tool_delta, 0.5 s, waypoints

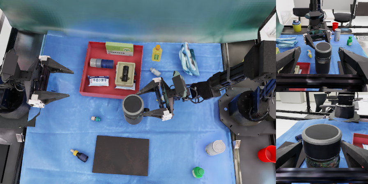R 18 784 253, -97 1 -23, -23 2 97, 69. L -207 641 270, 100 6 -6, -6 1 -100, 69. Camera 942, 1 94 35, 100 -1 0

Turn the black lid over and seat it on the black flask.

R487500499500499500460 L500500500500500500500
